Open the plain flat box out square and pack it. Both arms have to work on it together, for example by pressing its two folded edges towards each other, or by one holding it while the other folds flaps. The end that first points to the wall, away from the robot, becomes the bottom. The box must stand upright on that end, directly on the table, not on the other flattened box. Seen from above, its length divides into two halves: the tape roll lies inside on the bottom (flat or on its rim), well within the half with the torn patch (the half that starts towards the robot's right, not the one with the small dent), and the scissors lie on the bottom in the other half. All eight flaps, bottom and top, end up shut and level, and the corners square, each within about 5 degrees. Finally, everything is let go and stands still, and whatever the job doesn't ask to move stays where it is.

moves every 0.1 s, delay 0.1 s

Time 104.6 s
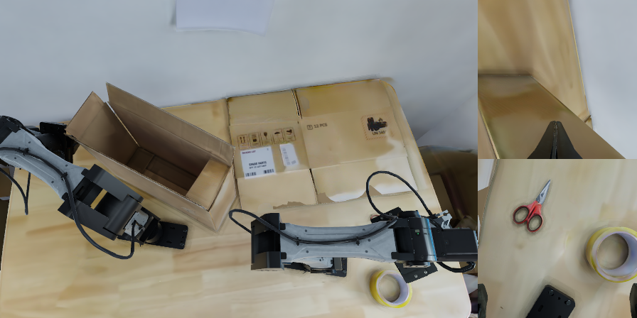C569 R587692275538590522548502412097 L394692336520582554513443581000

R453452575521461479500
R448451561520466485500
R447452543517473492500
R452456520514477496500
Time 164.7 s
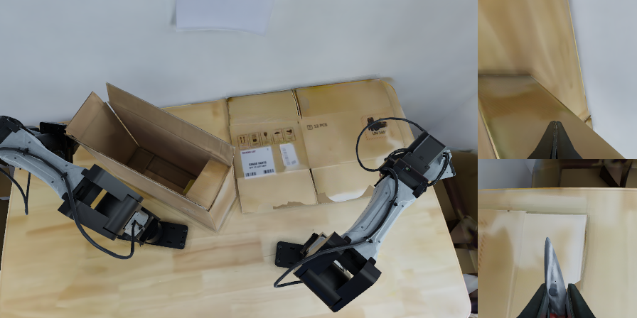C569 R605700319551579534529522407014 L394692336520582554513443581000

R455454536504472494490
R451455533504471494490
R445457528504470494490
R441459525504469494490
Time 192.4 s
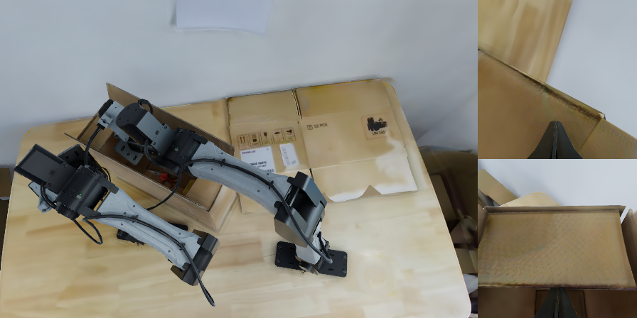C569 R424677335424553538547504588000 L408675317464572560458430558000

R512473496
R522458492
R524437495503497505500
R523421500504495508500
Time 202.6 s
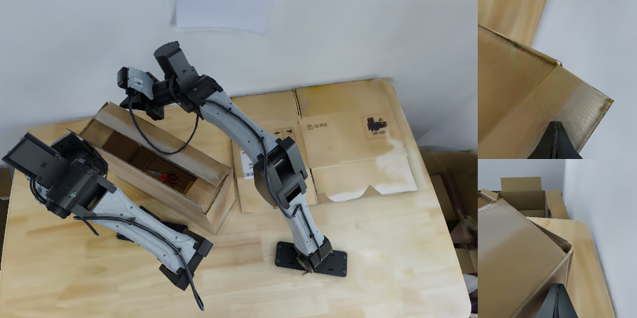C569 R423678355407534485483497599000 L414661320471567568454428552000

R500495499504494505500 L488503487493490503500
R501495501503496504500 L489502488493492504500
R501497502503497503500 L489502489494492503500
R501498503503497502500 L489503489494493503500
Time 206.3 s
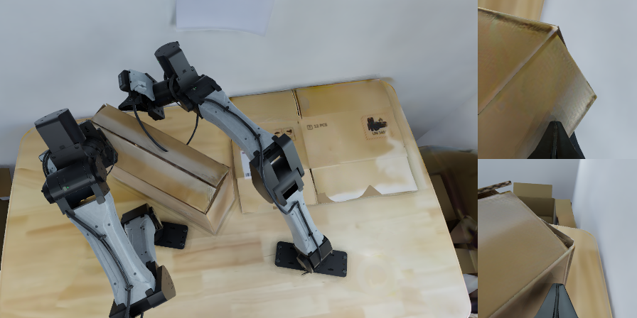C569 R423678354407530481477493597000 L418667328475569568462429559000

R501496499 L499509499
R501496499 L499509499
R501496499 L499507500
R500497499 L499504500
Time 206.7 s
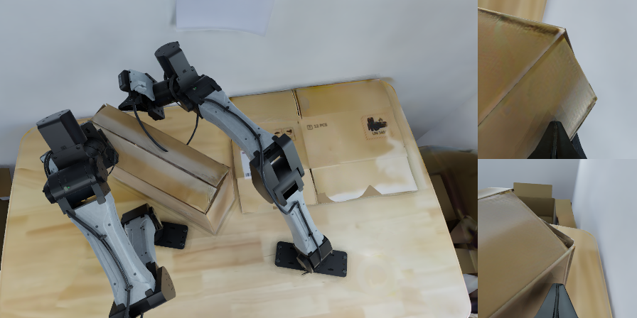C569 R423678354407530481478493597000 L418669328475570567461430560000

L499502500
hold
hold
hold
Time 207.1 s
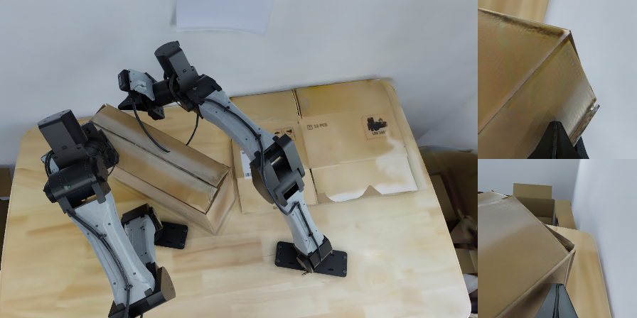C569 R423677354406530481477492597000 L417669328475571566461430560000

hold
L499502500
L500504500
L500505501
L500505501
L500505500
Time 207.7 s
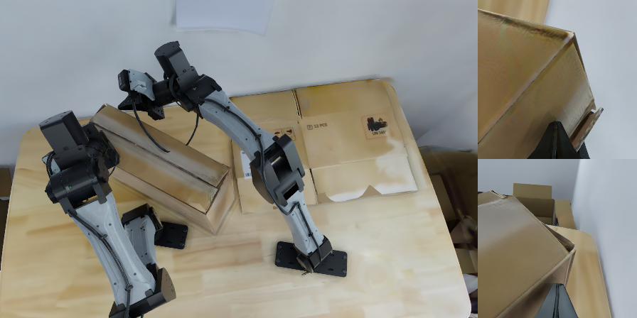C569 R423677354406530481477492597000 L417670328475570566461430560000

L501504500
L501504500
L501504500
L501504500
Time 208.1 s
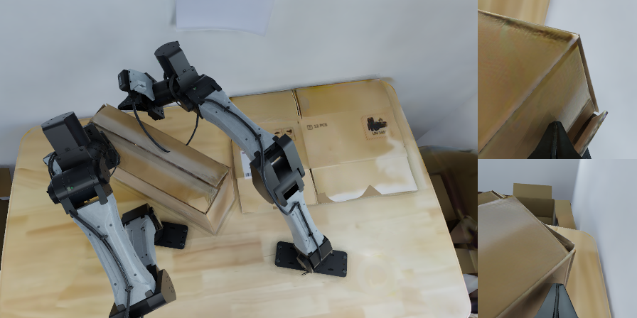C569 R423677354406530481477492597000 L417671329474570567461429559000

L501503500
L501504500
L501505500
L501505500
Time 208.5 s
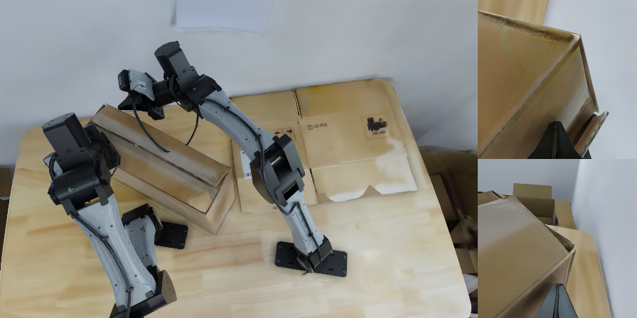C569 R423677354406530481477492597000 L417671329474569567462429559000

L501505500
L501505500
L500500500500500500500
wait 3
L500489499
L499479498
L500474500497504505500
L500470504496509511500
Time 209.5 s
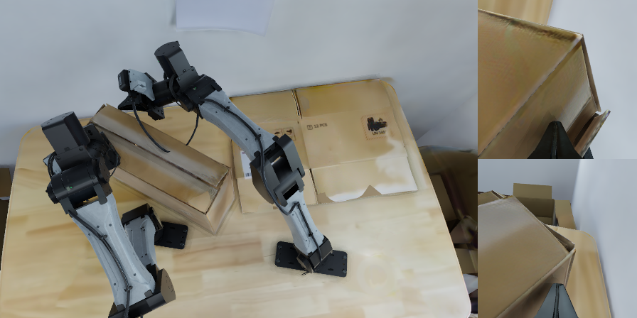C569 R423677354406530481477492597000 L417670328475572565461431561000

L502474506494512515500
L502478508492513517500
L504483513494510515500
L504486517497506513500
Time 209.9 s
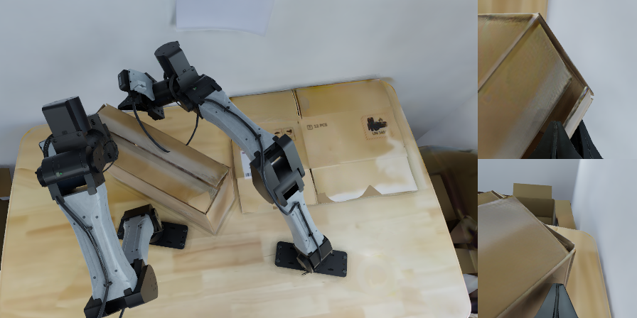C569 R423677354406530481477492597000 L420666331475575561479434572000

L501488512500502509500
L498491509502498505500
L499494509504498503500
L502498511504499501500
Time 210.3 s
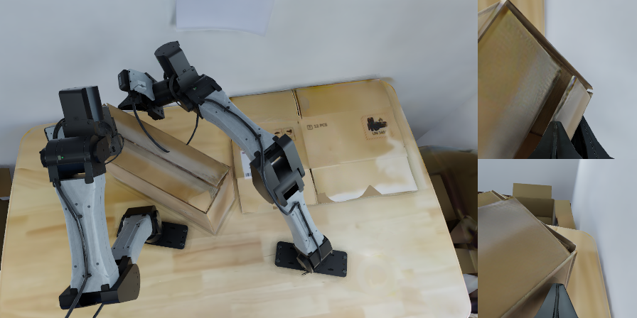C569 R423677354406530481478492597000 L421666334472575560486435575000

L503503510
L501501506
L500502503
L499504501
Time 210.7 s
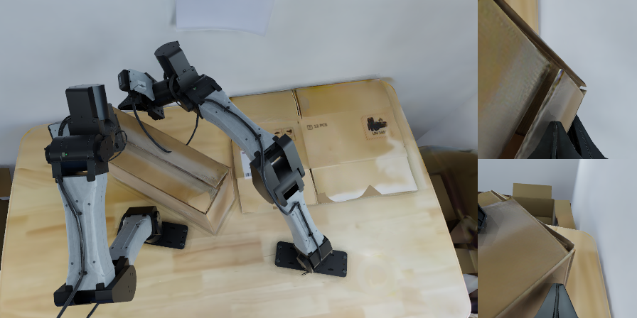C569 R423677354406530481478492597000 L422667336472574561486434574000

L499503501
L499502500
L499503500
L499503499
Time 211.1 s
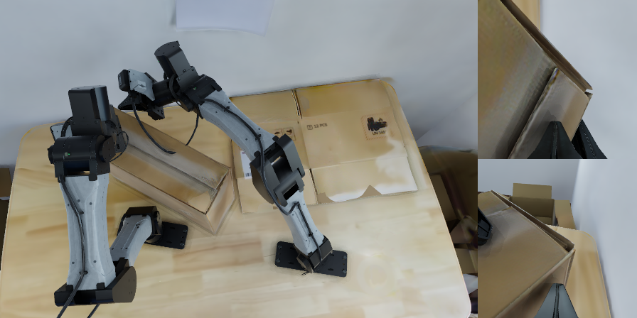C569 R423677354406530481478492597000 L421670337471574561486434574000

hold
L500498500
L500497500
L500497500
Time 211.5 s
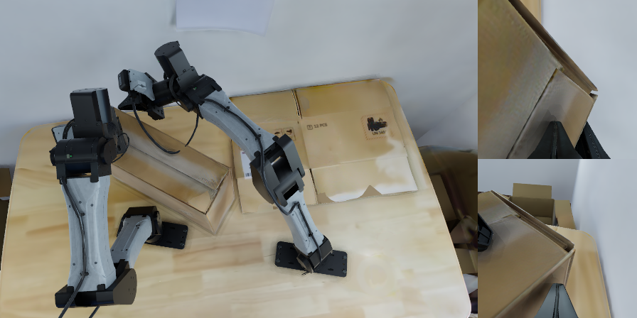C569 R423677354406530481478492597000 L422671336472574561486434574000

L500497500
L500497500
L500497500
L500497500
L500497501
L500497501
L501498501
L501497501
L501498501
L501497501
L501498501
L500498501
L500498500
L500498500
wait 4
L500500500
L500501500
L500502500
L500504500
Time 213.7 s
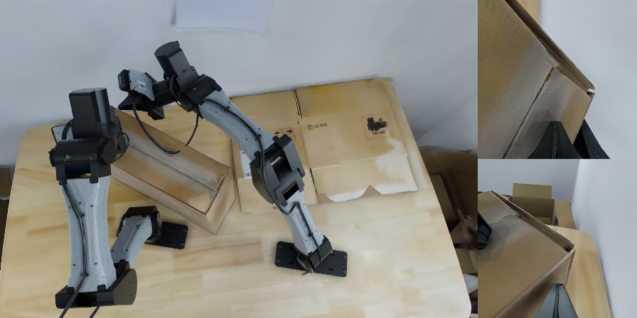C569 R423677354406530481478492597000 L422670337472573562486433573000

L500505499
L500507499
L500509499
L500511499
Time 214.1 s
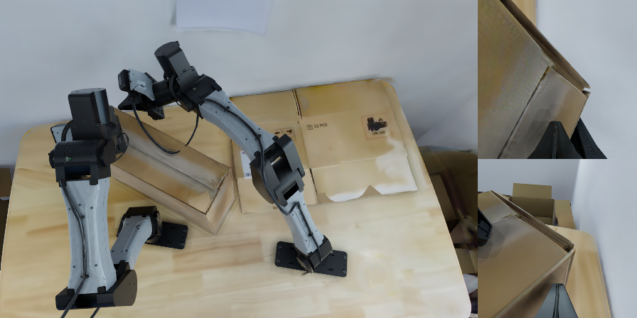C569 R423677354406530481478492597000 L422669337472572563486432572000

L500512499497499500500
L500513498496499500500
L500513498496499500500
L499512498496499500500
L499513498496499500500
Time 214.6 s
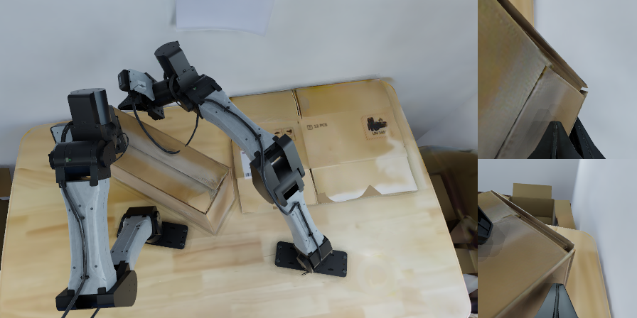C569 R423677354406530481478492597000 L422670337472572563486432572000

L499509499
L500506499
L499504499
L499503499
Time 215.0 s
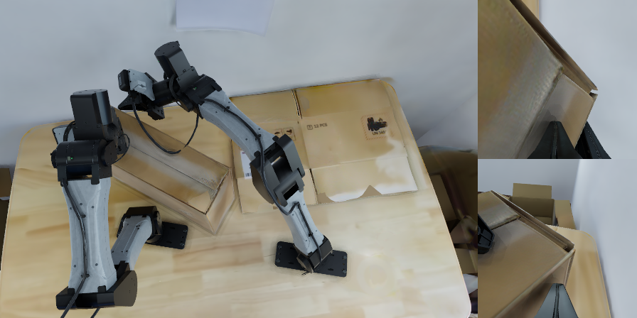C569 R423677354406530481478492597000 L422672337472573562486433573000

L499502499
hold
hold
hold
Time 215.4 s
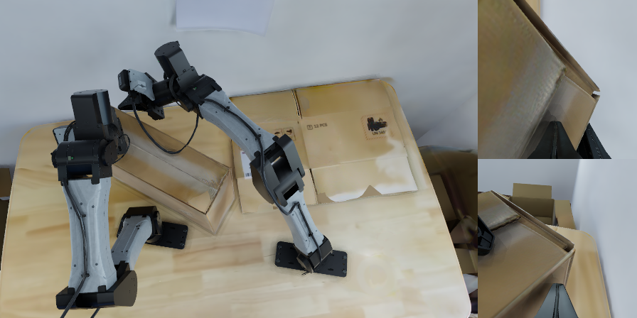C569 R423677354406530481478492597000 L422672337472574562485433573000

hold
R510497510499502499500 L498486498
R519495520499504499500 L498471497
R520492521499504499500 L498464499
R527483526500509500500 L492458495505499503500
R532477524499513499500 L485458486505498504500
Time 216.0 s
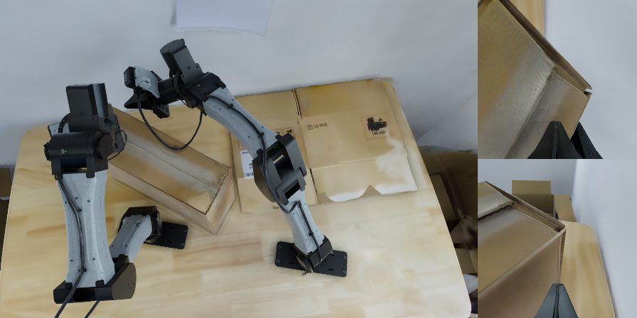C569 R428679358407532483481497598000 L421666335471576558485437576000

R529477517499513499500 L485462486505498505500
R533474514498516498500 L482467484504500505500
R535476514497517496500 L479473480502502504500
R532482515497516496500 L483477482502504503500
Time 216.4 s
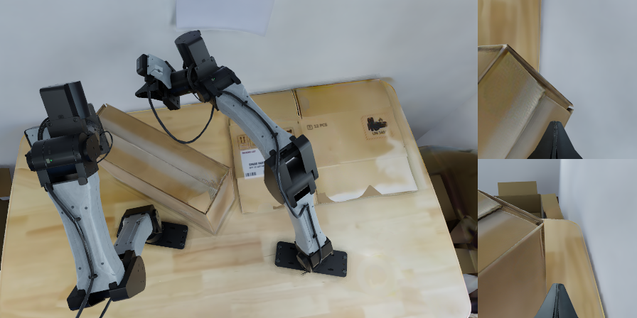C569 R436672361406533493493499600000 L412658327460574554479435573000

R534482515497517496500 L488479483503509503500
R533484512496516496500 L490482484503510503500
R532485510496515496500 L491481485504511504500
R524488509498512497500 L501482496505514504500
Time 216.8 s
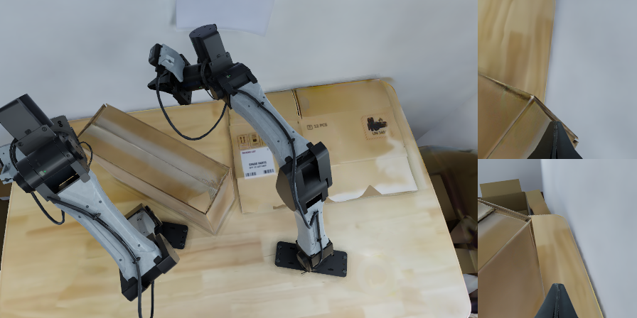C569 R446666363407536504506503600000 L403656318456575550474437573000

R521490508499510497500 L502483501505515504500
R520493507498509497500 L500485501505514504500
R520493507498509497500 L498485500505511505500
R519492506499509498500 L499484502505512506500
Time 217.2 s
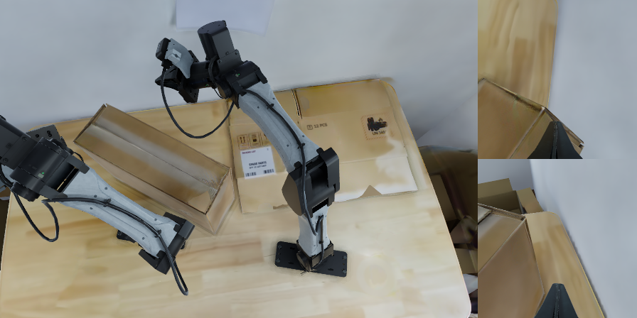C569 R450664363408538509512505599000 L401655314458575551476437574000

R517492505500508498500 L501483503505511506500
R516493505500507498500 L500483503505509506500
R515494506499507498500 L500484504505508505500
R515495506499507498500 L499484503505507505500
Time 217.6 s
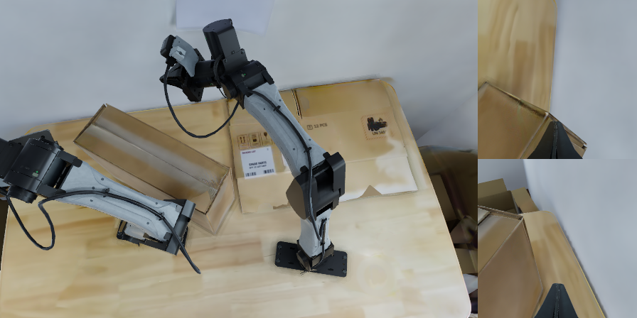C569 R453662363409539512516506599000 L399655313459575552479436574000

R515494506500507499500 L498484502505507505500
R513494505500506499500 L500484504505507506500
R511496505500505499500 L502484506505507506500
R509498506500504499500 L504484507504506506500
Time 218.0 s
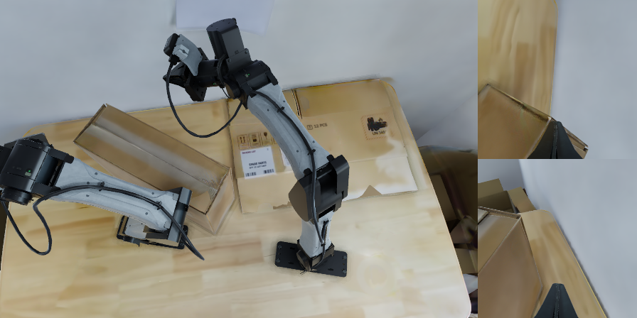C569 R455660363409539514518506598000 L398655311460574553480436574000

R508499506500504499500 L504485507504505505500
R508498506500504499500 L504485506504505505500
R508499505500504499500 L503485506504504505500
R507498504501503499500 L504488506504504504500
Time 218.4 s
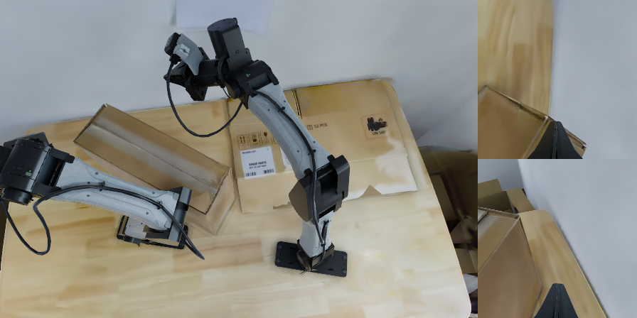C569 R456661364410540516520506598000 L398653312459573555483435574000

R505498502 L503493504503503502500
R502499501 L502496502
L501498501
hold
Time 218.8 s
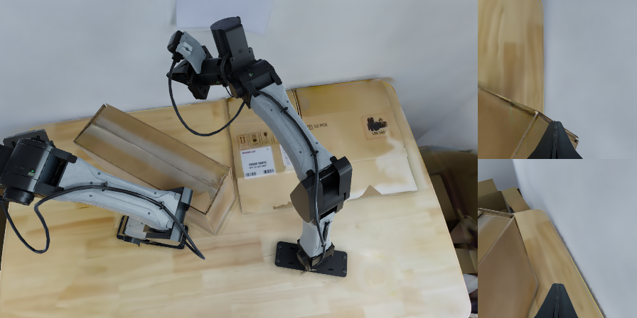C569 R457660364410540518522506597000 L399651313459570558487432572000

hold
hold
R500501500500500500540 L500500499499499500540
R500501500500500500540 L500500499499499500540
R500501500500500500540 L500500499499499500540
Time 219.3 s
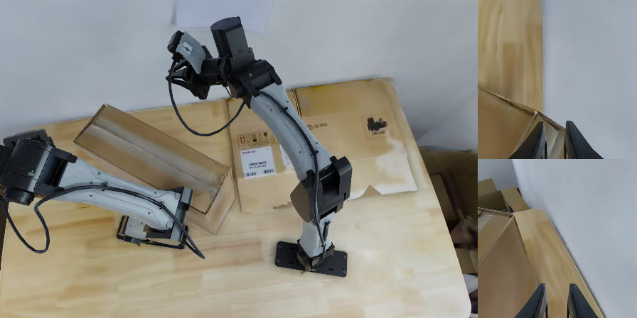C569 R457660364410540518522506597039 L399651313459570558487432572038

R500499500500500500540 L499501499499499500540
R500499500500500500540 L499501498499499500540
R500499500500500500530 L499501498500499500531
R500499500500500500515 L500501499500499500515
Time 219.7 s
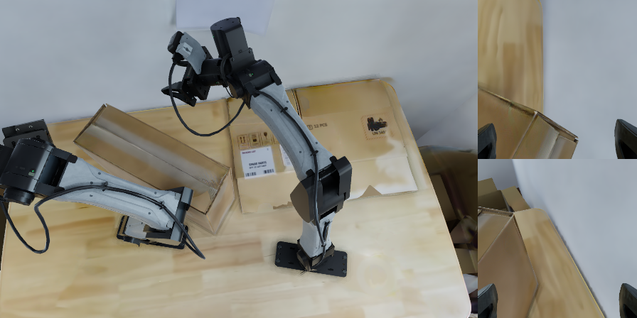C569 R457660364410541518522506597093 L399651313459570558487432573092

R500499500500500500505 L500501500500499500506
hold
hold
R500498500
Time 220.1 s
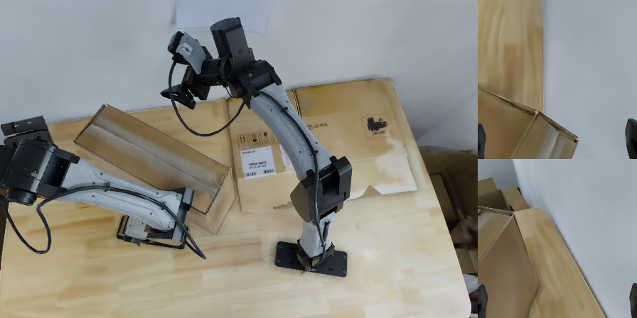C569 R457661364410541518522506597097 L399651313458570557486432572097

hold
R499498501
R499498501
R499498501
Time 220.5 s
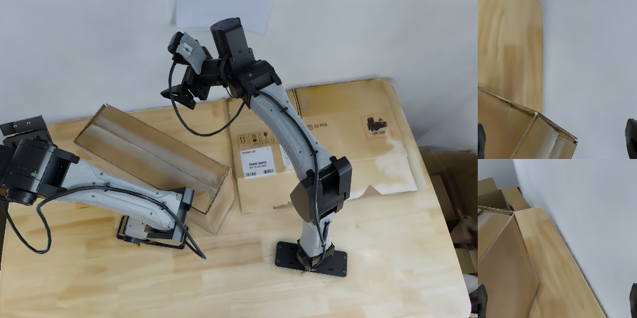C569 R457661364410541517522506597097 L398651313457570557486432572097

R499498501
R500498501
R500498501
R499498501
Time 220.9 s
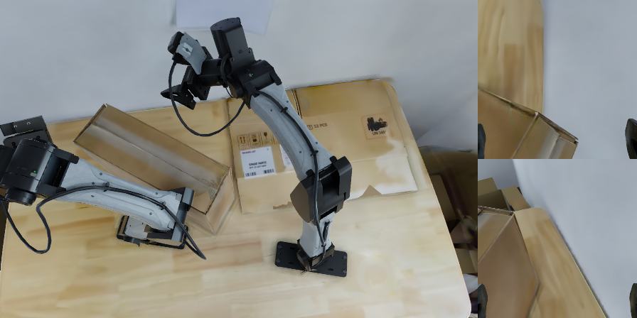C569 R457661364410541518522506597097 L398651313458570557486432572097

hold
hold
hold
hold
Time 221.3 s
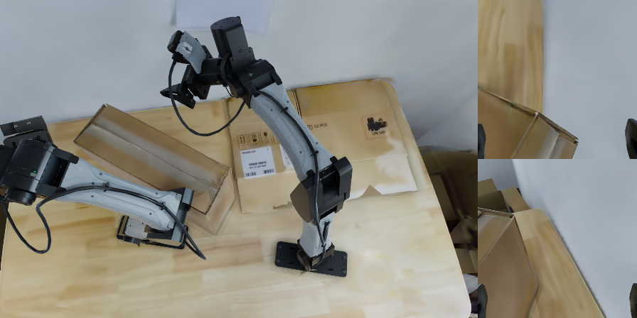C569 R457660364410540518522506597097 L398651313458570557486432572097

hold
hold
hold
hold
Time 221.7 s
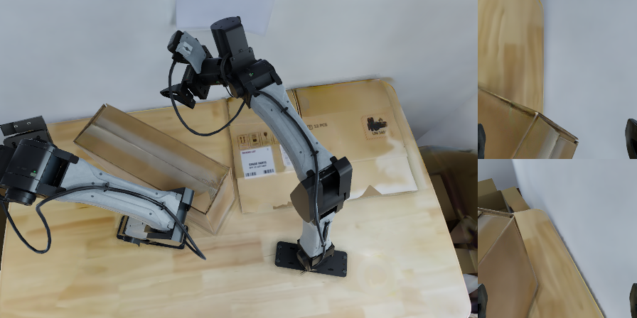C569 R457660364410540518522506597097 L398651313458570557486432572097

hold
hold
hold
hold
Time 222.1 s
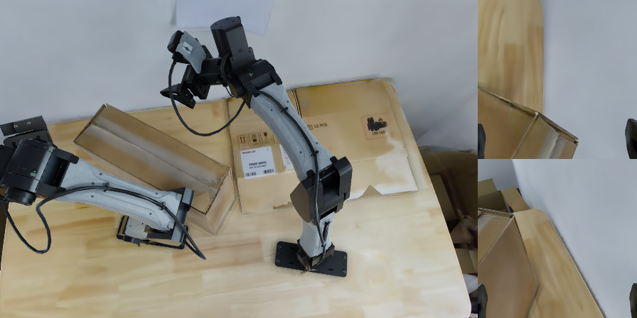C569 R457660364410540518522506597097 L398651313458570557486432572097

hold
hold
hold
hold
